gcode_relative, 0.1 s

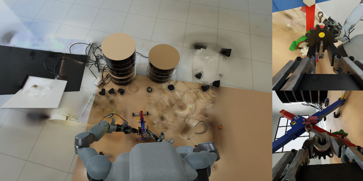R 285 -44 120, 70 71 -6, -5 -4 -100, 41. L 280 35 117, -17 -97 -19, -72 -1 69, 22. Camera 66 52 1517, 40 -2 -92, -5 -100 0

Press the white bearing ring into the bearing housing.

T1 G91 G1 X-1.1 Y2.4 Z1.0 A0.2 B-0.1 C0.0 S0.0
T2 G91 G1 X0.1 Y-1.9 Z0.4 A-0.2 B0.0 C0.0 S22.4
